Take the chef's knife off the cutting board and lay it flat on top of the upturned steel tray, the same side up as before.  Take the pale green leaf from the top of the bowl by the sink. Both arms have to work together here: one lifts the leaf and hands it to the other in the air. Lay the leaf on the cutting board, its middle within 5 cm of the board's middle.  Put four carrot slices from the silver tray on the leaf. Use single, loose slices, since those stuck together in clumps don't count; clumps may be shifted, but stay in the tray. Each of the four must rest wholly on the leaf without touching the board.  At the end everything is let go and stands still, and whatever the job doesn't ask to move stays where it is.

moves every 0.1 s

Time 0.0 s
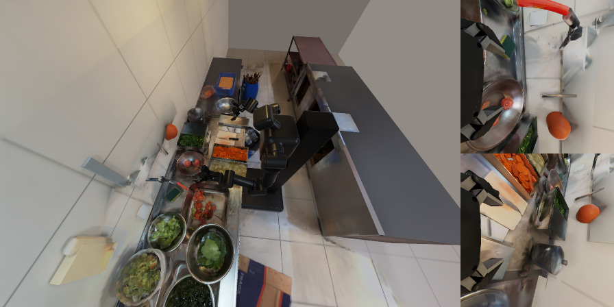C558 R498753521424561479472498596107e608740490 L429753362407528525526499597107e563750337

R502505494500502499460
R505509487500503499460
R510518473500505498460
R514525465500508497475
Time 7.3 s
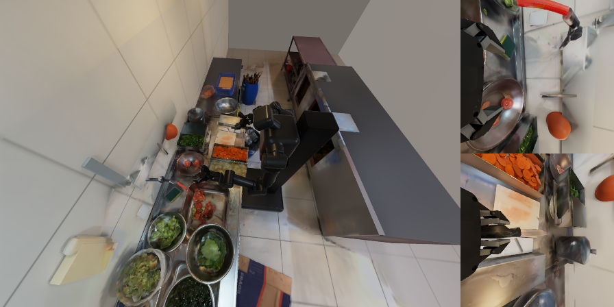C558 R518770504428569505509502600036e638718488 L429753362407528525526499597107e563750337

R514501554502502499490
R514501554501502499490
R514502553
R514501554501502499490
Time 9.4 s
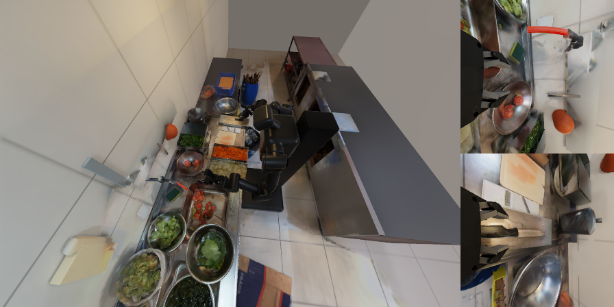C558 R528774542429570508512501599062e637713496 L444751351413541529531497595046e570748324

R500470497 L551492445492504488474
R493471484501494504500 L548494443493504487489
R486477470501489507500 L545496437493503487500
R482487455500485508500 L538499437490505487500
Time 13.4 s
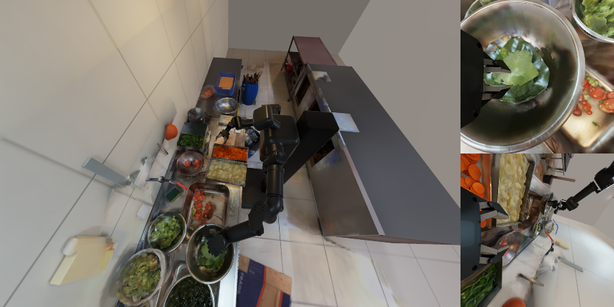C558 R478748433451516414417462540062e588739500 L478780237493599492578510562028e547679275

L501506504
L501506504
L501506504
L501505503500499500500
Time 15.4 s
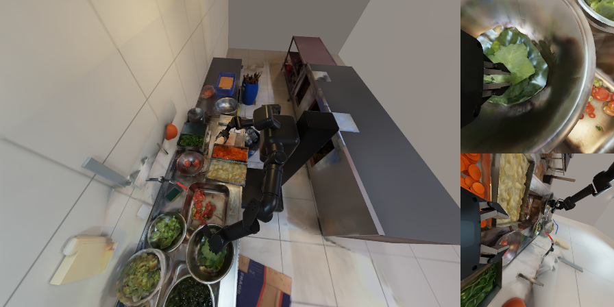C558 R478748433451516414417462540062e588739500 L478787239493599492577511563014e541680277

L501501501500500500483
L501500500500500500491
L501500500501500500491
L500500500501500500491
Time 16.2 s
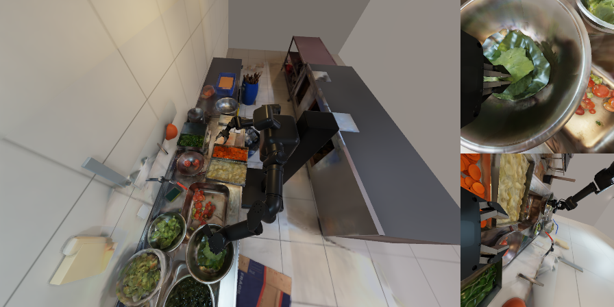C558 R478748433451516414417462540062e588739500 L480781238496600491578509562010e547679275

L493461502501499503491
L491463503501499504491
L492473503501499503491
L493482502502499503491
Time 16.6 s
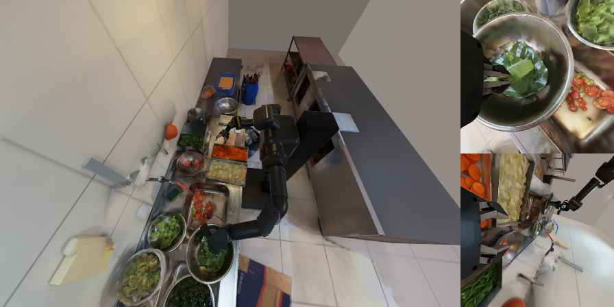C558 R478748433451516414417462540062e588739500 L479770239494599492577510563010e555681273

L496491500
L497496500
L498498500
L498498500
L498498500
L498498500
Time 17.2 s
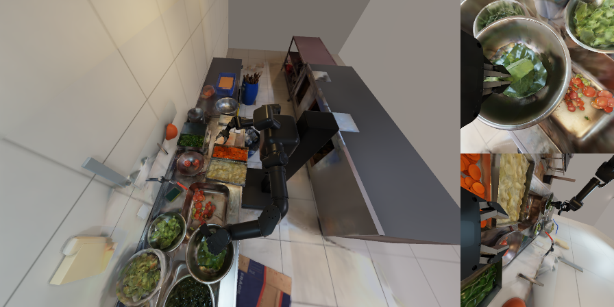C558 R478748433451516414417462540062e588739500 L479768239493599493577510563010e556681273

hold
hold
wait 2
L501491502
L501483504
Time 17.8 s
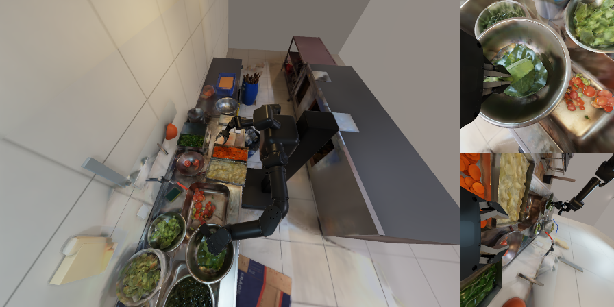C558 R478748433451516414417462540062e588739500 L479766239494600492577510563010e558682272

L499468510
L499456514
L497455524500501503491
L498461531500503502491
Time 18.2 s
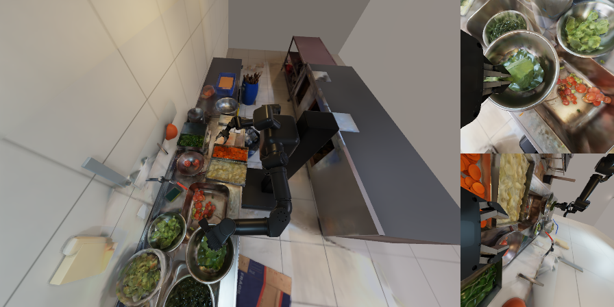C558 R478748433451516414417462540062e588739500 L480750246494599492578510562010e564685272

L500473544501511502491
L501482553501518503491
L505491562501520503491
L505495566500520503491
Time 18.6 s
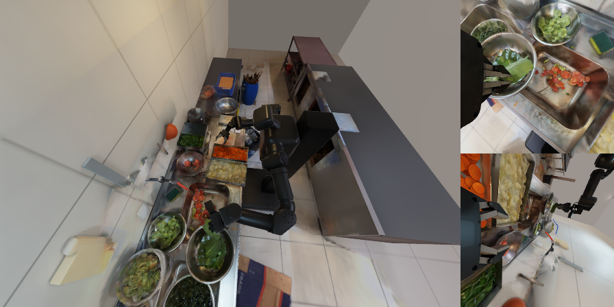C558 R478748433451516414417462540062e588739500 L480743268488599495590513543010e571689272

L505496568500520502491
L505496568501520502491
L503498569501520502491
L502499571500520502491
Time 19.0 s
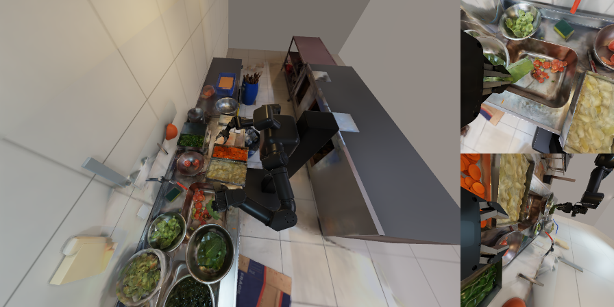C558 R478748433451516414417462540062e588739500 L482741295484599500597516517009e571689272

L499499571500521502491
L498499571500521502491
L497500568499519501491
L496500566499519501491
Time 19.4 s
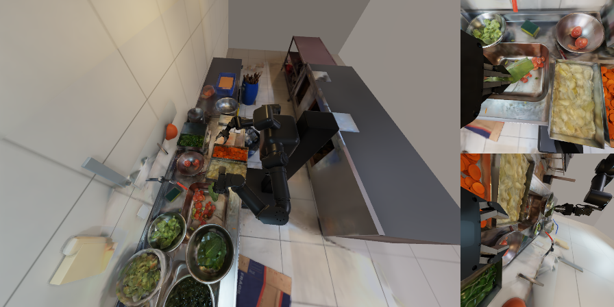C558 R478748433451516414417462540062e588739500 L481741323482598506598519490009e558681273

L494501565499520502491
L493501564499519502491
L493502565498519502491
L491503566498519502491
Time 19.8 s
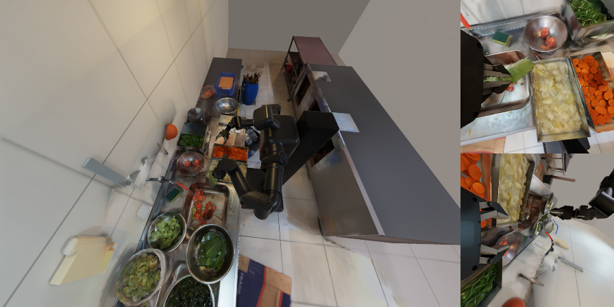C558 R478748433451516414417462540062e588739500 L478741350480597511591522466009e537664281

L491504566498519502491
L491505567499519502491
L492505567499519501491
L492506566499519501491
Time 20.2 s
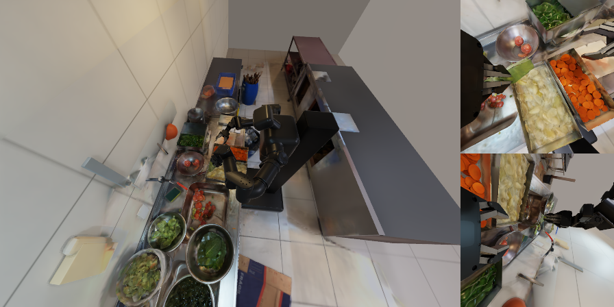C558 R478748433451516414417462540062e588739500 L474742377481597515579525444009e517656297

L493505559500517501491
L494505552500514501491
L494504541500511501491
L496504534500509501491
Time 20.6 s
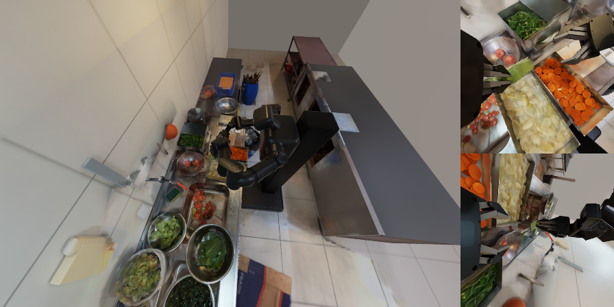C558 R478748433451516414417462540062e588739500 L471743396482597519567526430009e507655312

L498503522499506501491
L499502515500504500491
L500502507
L500502502
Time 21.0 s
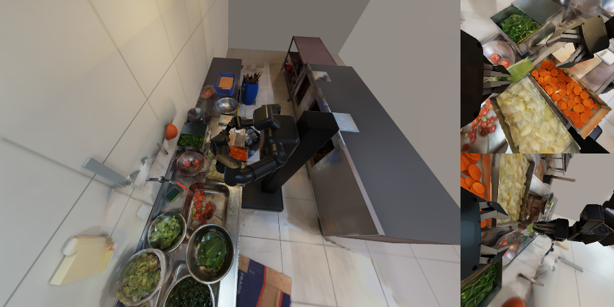C558 R478748433451516414417462540062e588739500 L470743401483596520563526427009e505655316

L501502501
hold
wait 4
R499499498501499504517
R499497496503499508517
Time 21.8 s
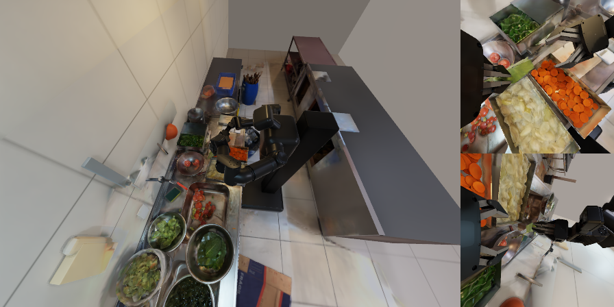C558 R478748432451516414418459539071e587739499 L471743401483597520563526427009e505655317

R497495492507497515512
R496493489509496521500
R494493488510495523500
R494493487510495524500
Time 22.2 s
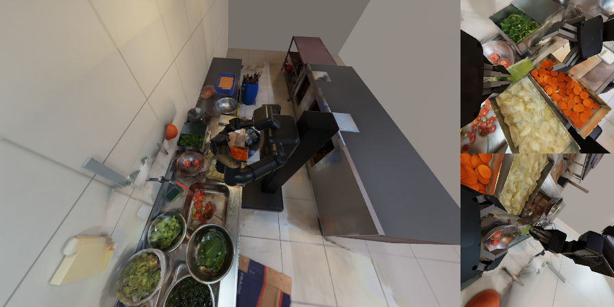C558 R477746428452513414432431527078e583740498 L471743401483597520563526427009e505655317

R493493488510495524500
R493495488510495523500
R490496484506497514500
R489496479501499505500
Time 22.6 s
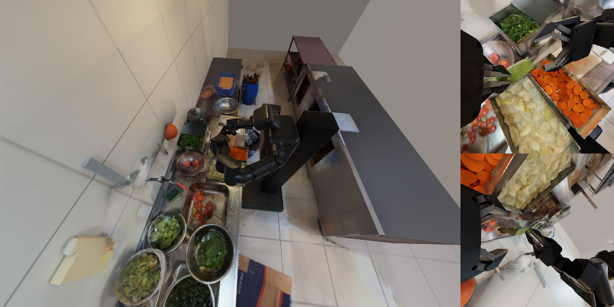C558 R473745422453511413451414516078e576741496 L471743401483597520563526427009e505655317

R488498475
R487501475
R488501478
R489500480
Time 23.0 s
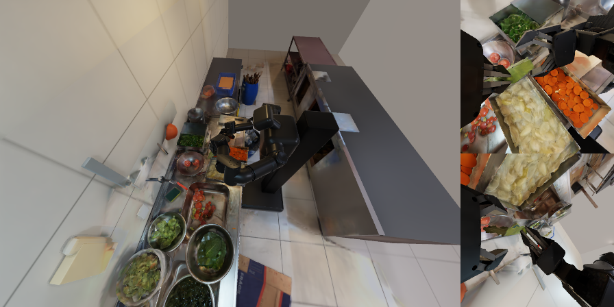C558 R469745414453511412451414516078e571743491 L471743401483597520563526427009e505655317

R492499486
R495499491
R498500496
R499500498
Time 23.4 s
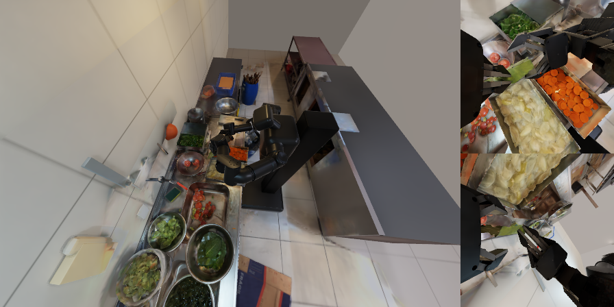C558 R467745410453510412451414516078e569744488 L471743401483597520563526427009e505655317

hold
hold
R500499500501500501460
R499499499501500501460
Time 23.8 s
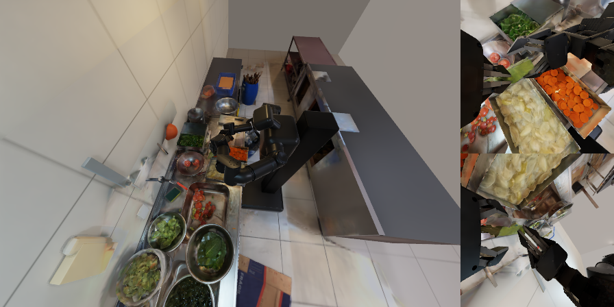C558 R467746410453511412452414516059e569744488 L471743401483597520563526427009e505655317

R500499499500500500460
R500500499500500500460
R500500499500500500463
R500500499500500500476
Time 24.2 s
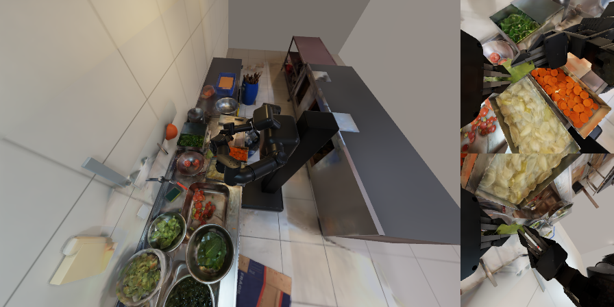C558 R467745410453511413452414516010e568744488 L471743401483597520563526427009e505655317

R500500500500500500492
R500500499500500500492
R500500499500500500492
hold
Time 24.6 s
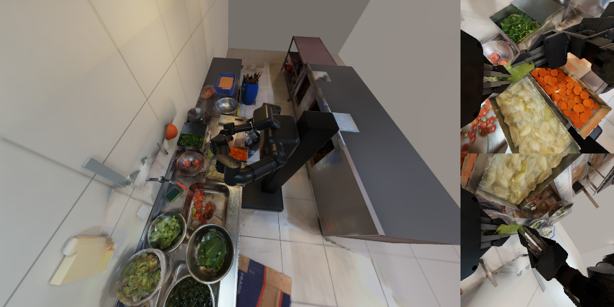C558 R467745410453511413452414516010e568744488 L471743401483597520563526427009e505655317

hold
L500499500500500500540
L500499500500500500540
L501494499500500500534
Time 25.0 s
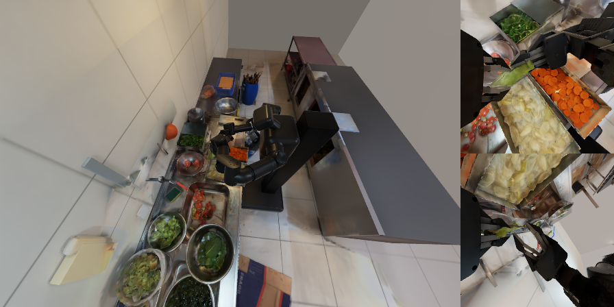C558 R467745410453511413452414516010e568744488 L471743401483597520563526427036e505655317

L502489498500500500514
R503499506 L502480492
R506498512 L502475487
R511499524 L497481481507490497500
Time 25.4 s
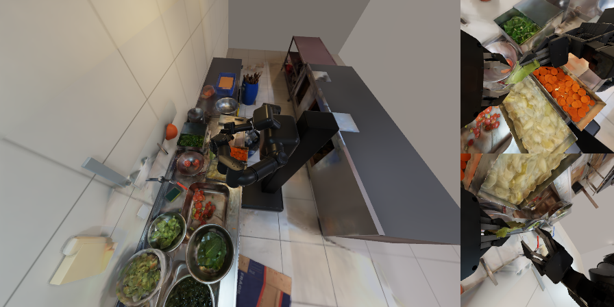C558 R468745413453510412452414516010e570743490 L472737397484596521565526429049e508653311

R515500532 L494490478513481493500
R513506539506502500492 L491499470516477490500
R511510542511503500492 L490503467517477489500
R509514546514504501492 L488505464517476489500
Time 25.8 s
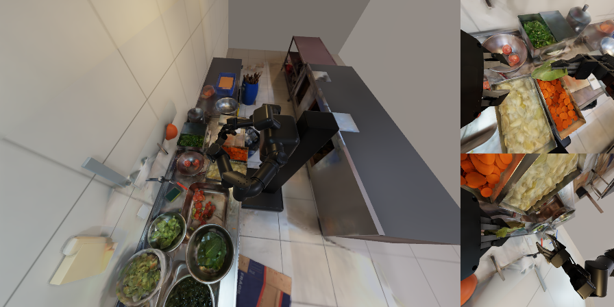C558 R474747428451518415453412508010e577739499 L468736386488592537587528458049e517660297

R507518548516504501492 L488506464517475490500
R507520548517504500492 L488506463517475489500
R507519548518504500492 L488506463517476489500
R507519549518505501492 L487506463517475490500
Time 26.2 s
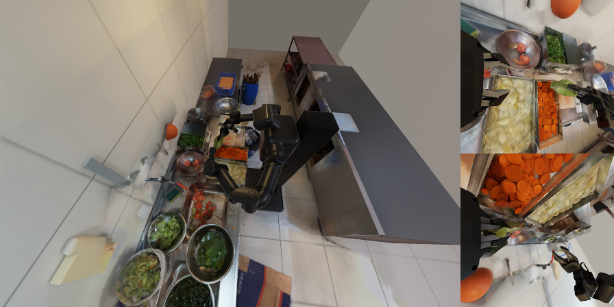C558 R476755447446538425453412489010e584732509 L463738373486583555598519497049e528668285

R507518549517505501492 L488506463517475489500
R507519548517505500492 L489506465515478490500
R507519548517505500492 L490506468513481492500
R508519546517504501492 L494504478509487494500
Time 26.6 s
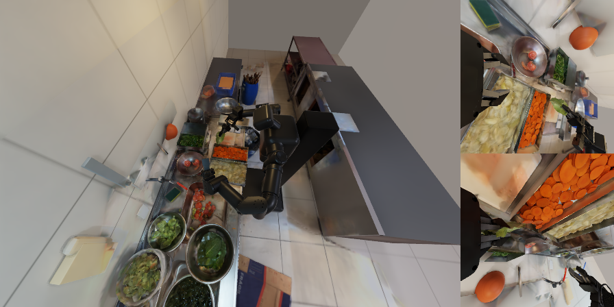C558 R479762466441554440453417471010e591725516 L459739361479573565596504527049e537673279

R508520545517504501492 L496504485506491496500
R510521536511503500492e514493503 L499502494503496498500
R512522528505502500492e512497500 L501503496
R514526520 L501501499
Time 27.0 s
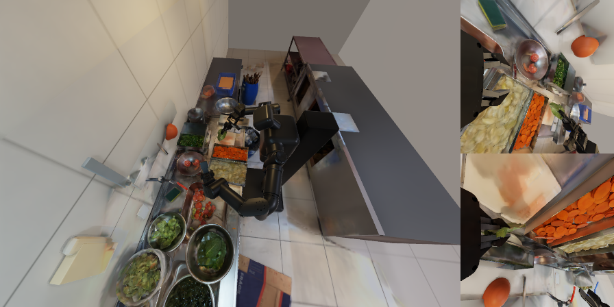C558 R483771479438561450453421461010e596722518 L458740359477571567595500532049e539674278

R515528516
R515526513
R514523513
R514521513
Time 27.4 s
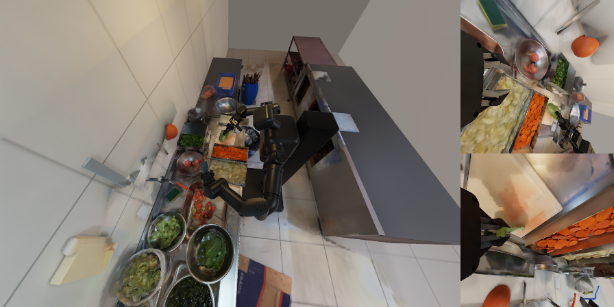C558 R488779483438561450453421461009e598722517 L458740359477571567595500532049e539674278

R515520513
R514518512501501498492
R512517511
R509514509501500498492
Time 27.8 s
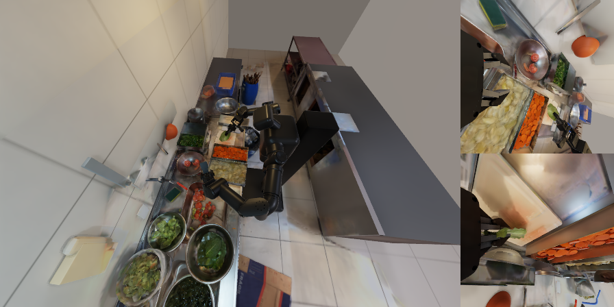C558 R493786487439562451452422461009e601721517 L458740358477571567595500532049e539674278

R508512508502500498492
R506508505
R504505504
R502503503
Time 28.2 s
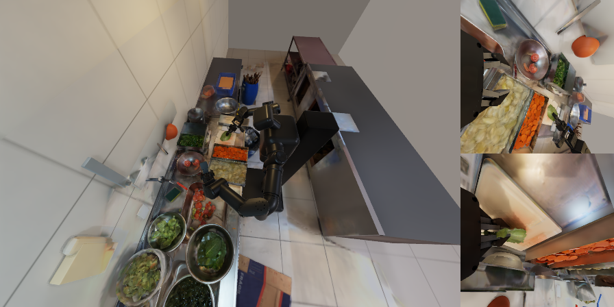C558 R495790489440564452451423460009e601721517 L458740358477571567595500532049e539674278

R501501502
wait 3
R500500501500500499520
R500500501500500499520
R503498503500500500516
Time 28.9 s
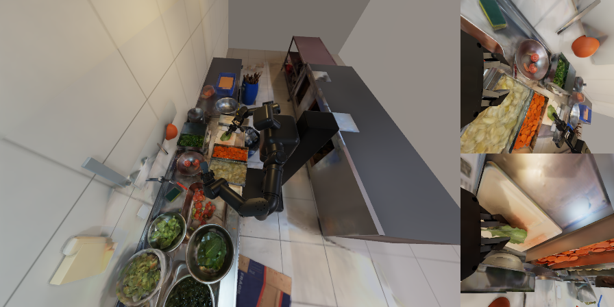C558 R496790490440564452450423459025e602720518 L458740358477571567595500532049e539674278

R508496506500500500505
R516493513
R522491517
R521487517502502495500
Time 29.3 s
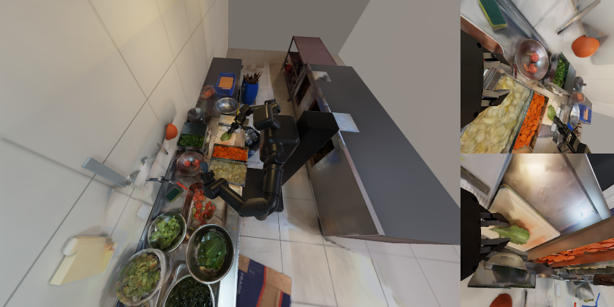C558 R501787494440564452451423459028e605717519 L458740358477571567595500532049e539674278

R517482513504504491500
R509481507505504492500
R506486503504504493500
R503492500502502497500
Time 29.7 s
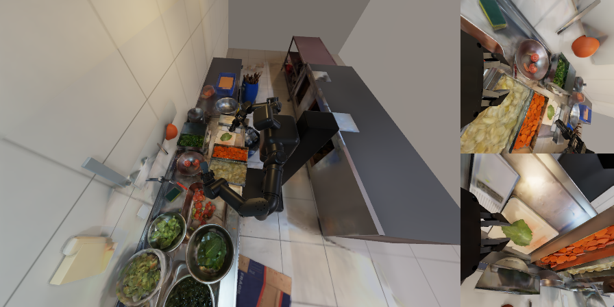C558 R506781498446573459439432459028e610712520 L458740358477571567595500532049e539674278

R501497500
hold
hold
hold
R499499500e498498502
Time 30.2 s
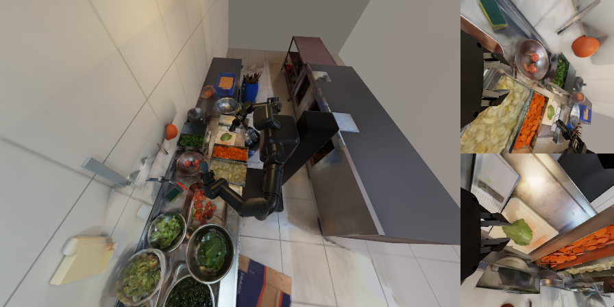C558 R506780498446574460439432459028e610711521 L458740358477571567595500532049e539674278

R495494499499500500500e494494506
R488487497e489488511
R483481494498499500500e484482516
R480477491497498499500e478476519
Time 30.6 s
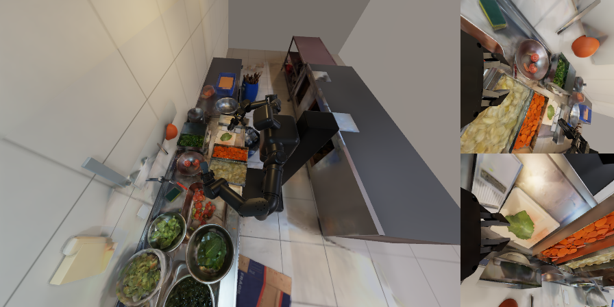C558 R502775497445572458439431460028e607707524 L458740358477571567595500532049e539674278

R478475489497499498500e474470521
R476474486498499497500e469465520
R478476482498499495500e464461519
R479480480498499493500e459457516
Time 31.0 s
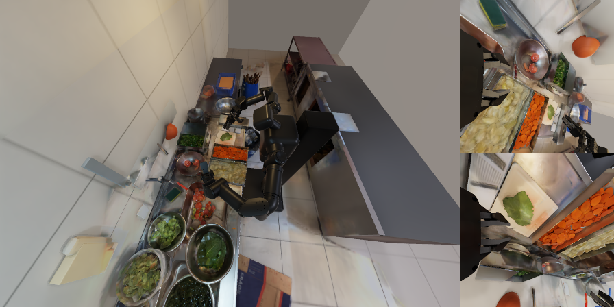C558 R490763491449573454436432465028e593691533 L458740358477571567595500532049e539674278

R482485478499500490500e455454512
R486491478501501488500e452453506
R490496477503502487500e451452500
R497505478505503485500e449453493
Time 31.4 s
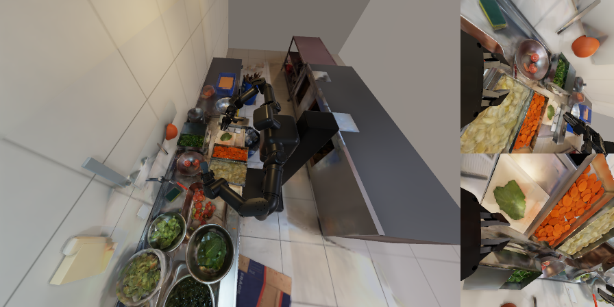C558 R485760483460581456423445468028e574673535 L458740358477571567595500532049e539674278

R503509483507504484500e449454487
R507512488509504484500e450456481
R512516494511505484500e452460476
R517518499513505484500e455465472
